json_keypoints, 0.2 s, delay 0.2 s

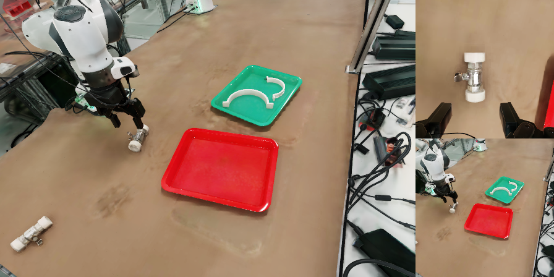R 310 -177 115, 0 0 -100, 97 24 0, 63. Camera 838 -536 642, -35 56 -75, 90 41 -12
{"arm": {"points": [310.3, -176.7, 234.5, 270.0, -187.0, 114.6, 350.5, -166.9, 114.5]}}

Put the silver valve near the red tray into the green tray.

{"arm": {"points": [303.1, -186.7, 214.0, 262.8, -197.5, 94.0, 343.7, -177.0, 94.1]}}
